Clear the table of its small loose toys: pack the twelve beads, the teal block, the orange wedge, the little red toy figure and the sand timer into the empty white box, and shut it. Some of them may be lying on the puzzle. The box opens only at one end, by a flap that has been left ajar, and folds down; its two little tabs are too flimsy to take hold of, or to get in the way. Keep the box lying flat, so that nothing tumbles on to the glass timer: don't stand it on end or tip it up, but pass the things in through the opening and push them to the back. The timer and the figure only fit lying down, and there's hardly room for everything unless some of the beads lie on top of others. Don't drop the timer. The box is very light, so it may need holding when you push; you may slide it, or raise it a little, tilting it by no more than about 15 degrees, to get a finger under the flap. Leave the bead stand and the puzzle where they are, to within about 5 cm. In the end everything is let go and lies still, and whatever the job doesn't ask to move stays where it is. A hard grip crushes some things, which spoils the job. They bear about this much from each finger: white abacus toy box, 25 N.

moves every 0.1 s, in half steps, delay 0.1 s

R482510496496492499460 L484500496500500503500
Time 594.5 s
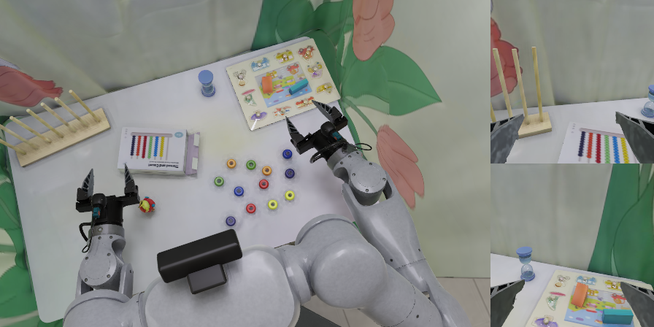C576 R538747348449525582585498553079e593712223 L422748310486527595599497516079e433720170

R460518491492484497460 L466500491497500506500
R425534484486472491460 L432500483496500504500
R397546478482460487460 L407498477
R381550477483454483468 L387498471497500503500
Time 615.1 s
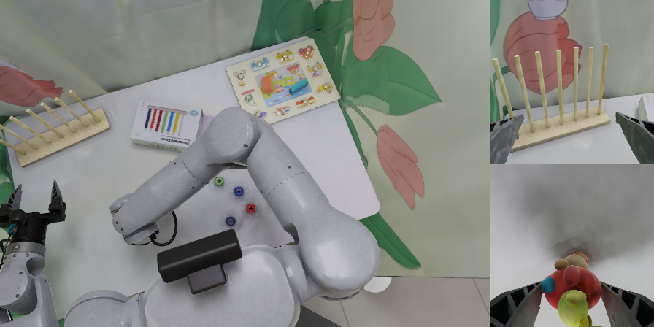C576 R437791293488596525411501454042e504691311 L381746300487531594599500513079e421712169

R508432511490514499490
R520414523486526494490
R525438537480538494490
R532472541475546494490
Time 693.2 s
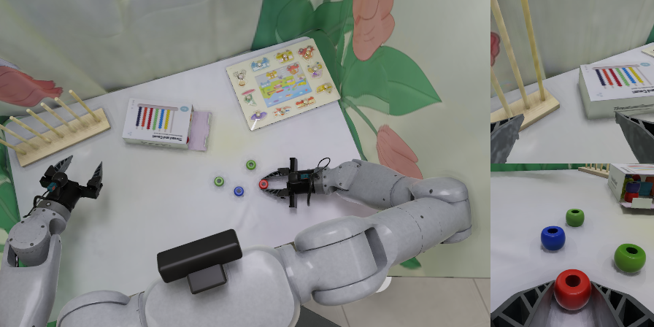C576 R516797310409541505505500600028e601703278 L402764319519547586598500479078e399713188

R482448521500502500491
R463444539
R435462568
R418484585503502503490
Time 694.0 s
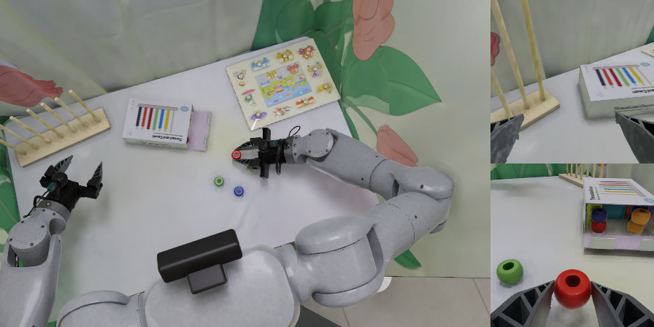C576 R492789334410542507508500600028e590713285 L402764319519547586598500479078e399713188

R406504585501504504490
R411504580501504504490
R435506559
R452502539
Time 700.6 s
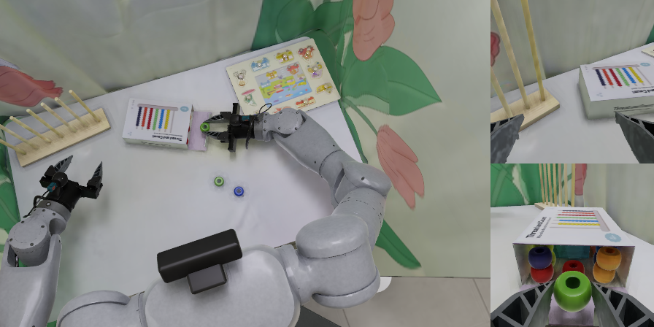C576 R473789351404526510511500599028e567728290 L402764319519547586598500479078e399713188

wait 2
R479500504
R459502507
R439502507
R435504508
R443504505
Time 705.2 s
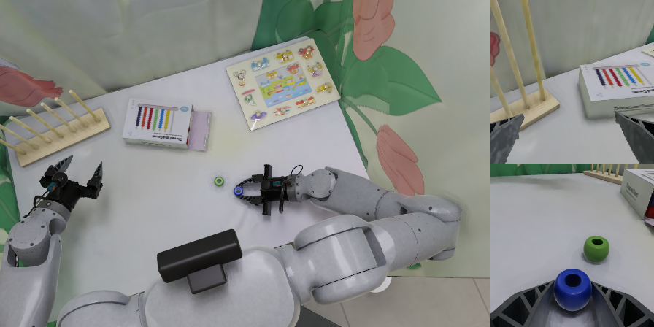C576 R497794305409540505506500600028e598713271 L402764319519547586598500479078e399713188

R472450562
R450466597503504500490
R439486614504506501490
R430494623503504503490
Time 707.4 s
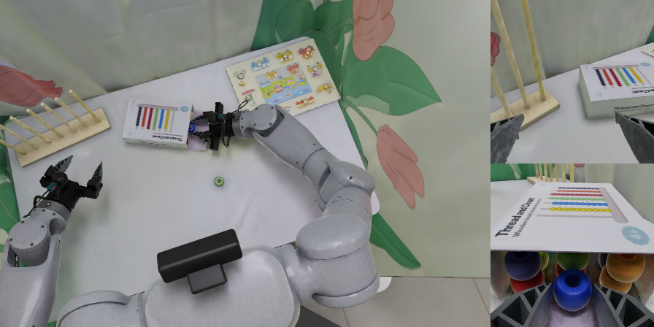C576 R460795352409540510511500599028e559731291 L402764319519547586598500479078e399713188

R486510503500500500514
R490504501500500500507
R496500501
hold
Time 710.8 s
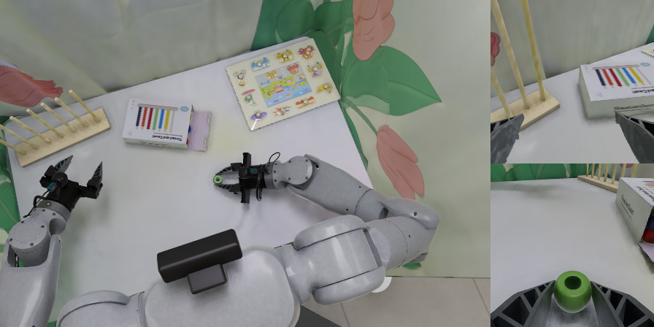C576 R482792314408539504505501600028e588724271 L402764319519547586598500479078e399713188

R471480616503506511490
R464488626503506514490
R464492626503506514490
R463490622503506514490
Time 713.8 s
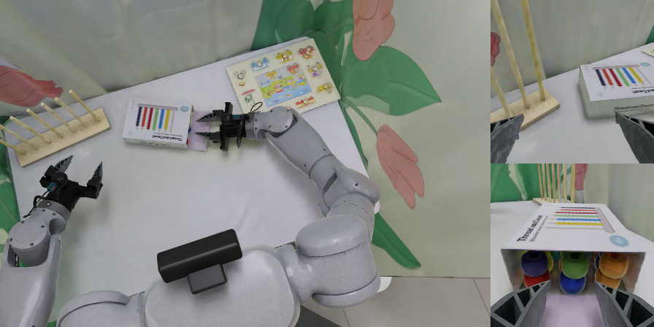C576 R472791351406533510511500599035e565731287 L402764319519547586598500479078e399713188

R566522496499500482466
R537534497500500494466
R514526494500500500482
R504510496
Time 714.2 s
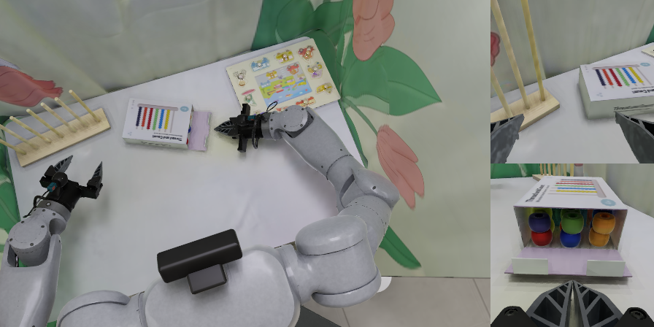C576 R482795351409540510511500599000e571729286 L402764319519547586598500479078e399713188

hold
hold
R490512499
R480520500
R476512501
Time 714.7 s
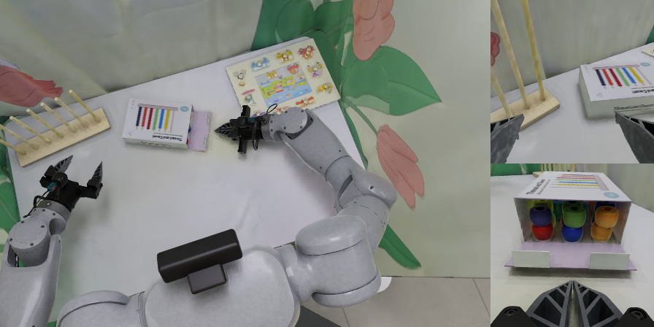C576 R480798350409541510511500599000e570730286 L402764319519547586598500479078e399713188

R479502504
R483500503
R483500503
R482490504
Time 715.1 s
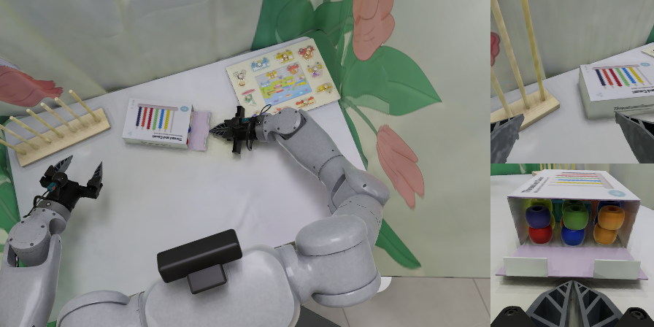C576 R477798350409540510511500599000e567731287 L402764319519547586598500479078e399713188

R479478504
R470468504
R463464506
R459464507
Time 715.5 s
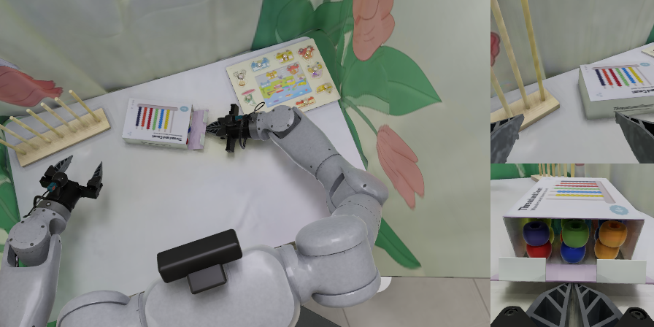C576 R471793351409541510511500599000e566731287 L402764319519547586598500479078e399713188

R458464506
R463474503
R469484503
R483494500
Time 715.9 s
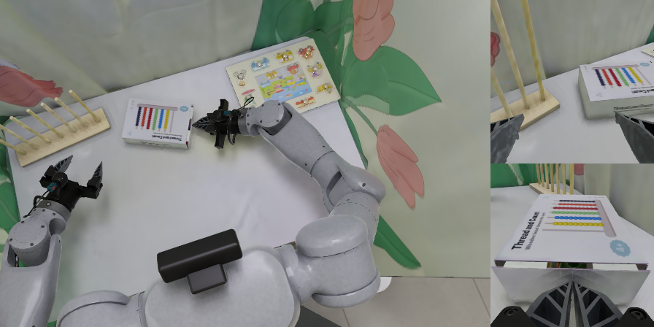C576 R464789352409541510511500599000e565731288 L402764319519547586598500479078e399713188

R493496501
hold
hold
R520494497499500499500
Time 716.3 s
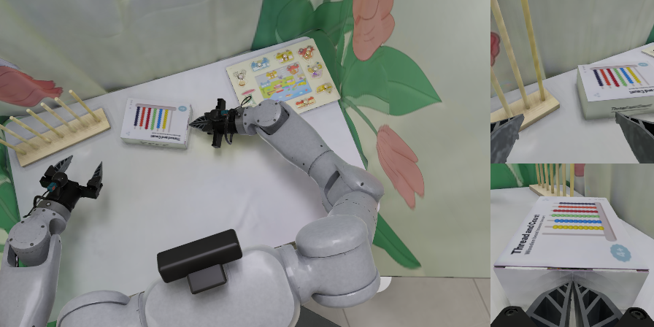C576 R464788352409540510511500599000e566730288 L402764319519547586598500479078e399713188

R541488496
R558460496497500477540
R562434495494500458540
R545422500502498465540
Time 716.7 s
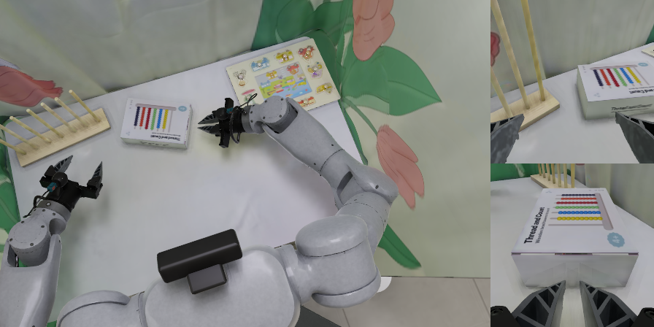C576 R473781350417555508511503599031e573726288 L402764319519547586598500479078e399713188

R535440504503498472540
R517470503501500484534
R503484503503500497518
R503500500500500500505
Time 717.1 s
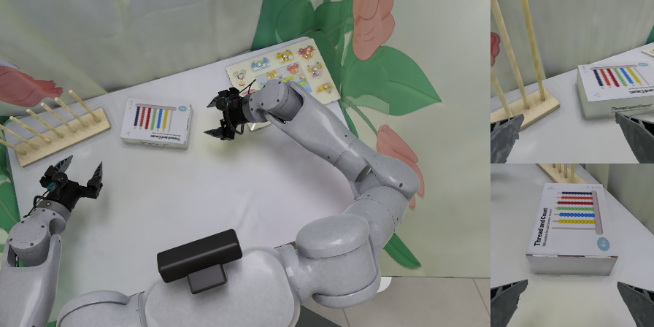C576 R477774351424564508511500599077e579720291 L402764319519547586598500479078e399713188

hold
hold
hold
hold
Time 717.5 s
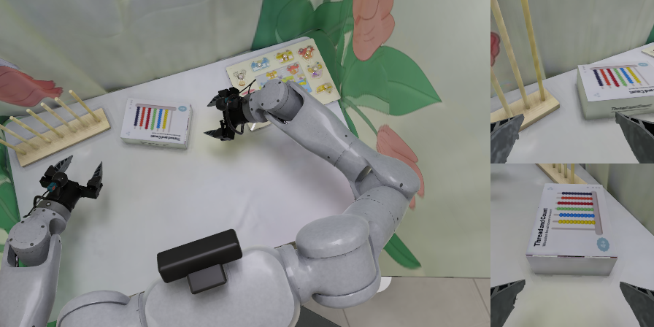C576 R477774351424564508511500599078e579720291 L402764319519547586598500479078e399713188

hold
hold
hold
hold
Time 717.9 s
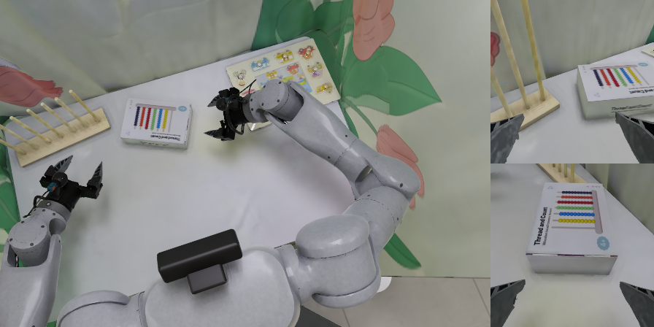C576 R477774351424565508511500599078e580720291 L402764319519547586598500479078e399713188

hold
hold
hold
hold
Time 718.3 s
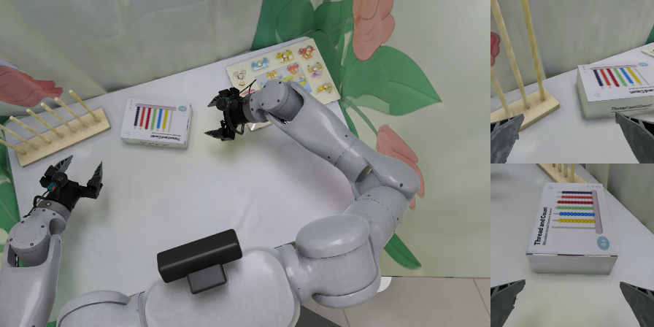C576 R477774351424565508511500599078e580720291 L402764319519547586598500479078e399713188

done
